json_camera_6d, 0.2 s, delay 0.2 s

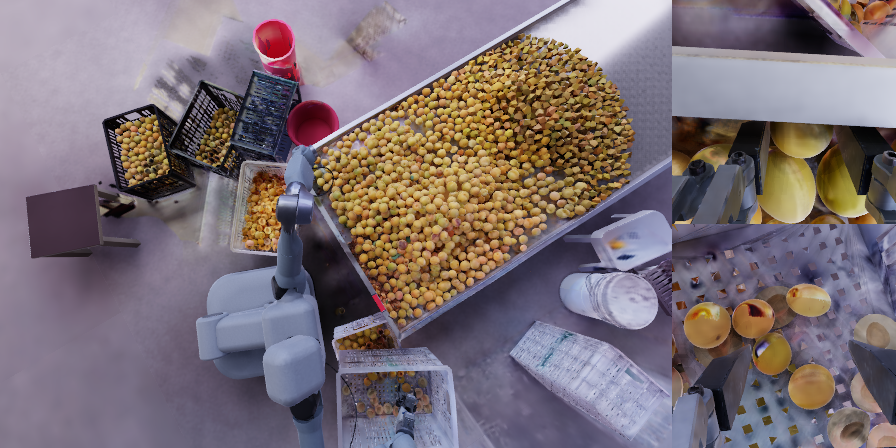R 348 803 1363, 27 -28 92, 95 24 -20, 65. L -138 -240 1440, -1 12 99, -57 -82 9, 39. Camera 1417, 1 -11 -99
{"right": {"position": [0.348, 0.803, 1.363], "rotation": [0.167, -0.928, -0.333, 0.949, 0.243, -0.202], "gripper": 0.065}, "left": {"position": [-0.138, -0.240, 1.440], "rotation": [-0.822, 0.565, -0.072, -0.570, -0.817, 0.091], "gripper": 0.039}}

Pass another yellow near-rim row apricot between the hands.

{"right": {"position": [0.348, 0.801, 1.363], "rotation": [0.165, -0.928, -0.334, 0.949, 0.242, -0.202], "gripper": 0.066}, "left": {"position": [-0.137, -0.242, 1.439], "rotation": [-0.822, 0.565, -0.071, -0.569, -0.817, 0.090], "gripper": 0.028}}
